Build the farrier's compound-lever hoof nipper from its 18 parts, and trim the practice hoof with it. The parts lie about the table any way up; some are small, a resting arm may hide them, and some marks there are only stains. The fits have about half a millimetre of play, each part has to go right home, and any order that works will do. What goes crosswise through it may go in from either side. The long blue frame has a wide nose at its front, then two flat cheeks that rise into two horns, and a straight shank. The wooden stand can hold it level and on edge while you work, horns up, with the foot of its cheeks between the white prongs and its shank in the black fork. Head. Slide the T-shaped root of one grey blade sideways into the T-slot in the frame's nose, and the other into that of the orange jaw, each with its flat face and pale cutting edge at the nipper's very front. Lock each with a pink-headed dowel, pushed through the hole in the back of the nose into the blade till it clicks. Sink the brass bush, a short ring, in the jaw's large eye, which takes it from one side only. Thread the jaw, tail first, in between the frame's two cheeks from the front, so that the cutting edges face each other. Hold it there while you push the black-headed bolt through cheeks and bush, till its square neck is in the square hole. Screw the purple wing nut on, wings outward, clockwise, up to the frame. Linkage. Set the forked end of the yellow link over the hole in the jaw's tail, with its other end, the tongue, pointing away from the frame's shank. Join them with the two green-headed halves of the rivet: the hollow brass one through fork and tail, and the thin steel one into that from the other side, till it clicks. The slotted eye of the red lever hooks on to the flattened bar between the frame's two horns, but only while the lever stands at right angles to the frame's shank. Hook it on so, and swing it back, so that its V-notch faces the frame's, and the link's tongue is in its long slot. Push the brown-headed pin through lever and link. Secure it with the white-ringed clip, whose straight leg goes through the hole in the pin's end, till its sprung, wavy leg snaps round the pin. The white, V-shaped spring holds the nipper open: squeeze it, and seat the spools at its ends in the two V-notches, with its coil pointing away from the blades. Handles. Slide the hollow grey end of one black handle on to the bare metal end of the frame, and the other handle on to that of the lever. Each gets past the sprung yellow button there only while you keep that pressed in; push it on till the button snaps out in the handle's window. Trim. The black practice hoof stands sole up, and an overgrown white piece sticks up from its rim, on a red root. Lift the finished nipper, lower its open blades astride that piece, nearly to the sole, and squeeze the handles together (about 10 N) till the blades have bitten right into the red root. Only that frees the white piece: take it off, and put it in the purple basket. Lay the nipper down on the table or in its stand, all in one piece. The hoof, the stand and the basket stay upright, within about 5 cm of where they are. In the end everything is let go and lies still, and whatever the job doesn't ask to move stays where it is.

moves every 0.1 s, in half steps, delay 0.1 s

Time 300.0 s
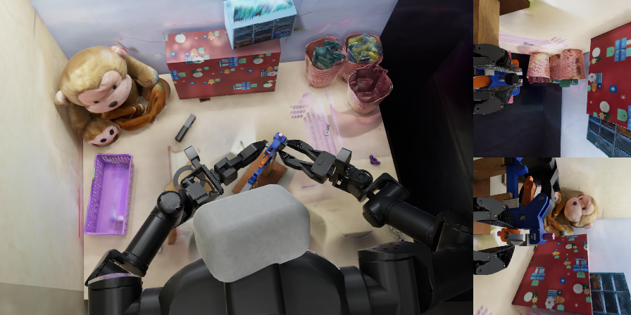C569 R530784367418519555556503583028e617720278 L518778368579500561500400499021e427745261

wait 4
R498498500 L500498498
L502498498
R500496500 L502498496
L504498496
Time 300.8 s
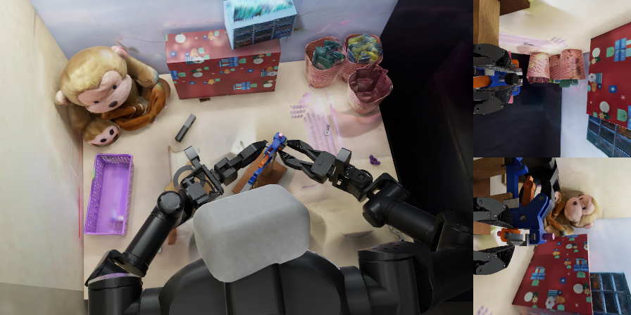C569 R530784367418519555556503583028e617720278 L518778368579500561500400499021e427745261

L506498496
L506500494
L508500495
L510500493
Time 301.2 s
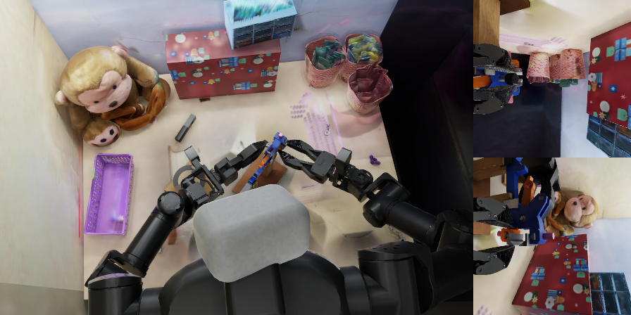C569 R530784367418519555556503583028e617720278 L518778368579500562500400499021e427745261

L513500491
L513500491
R500500500 L500500500
L500500500
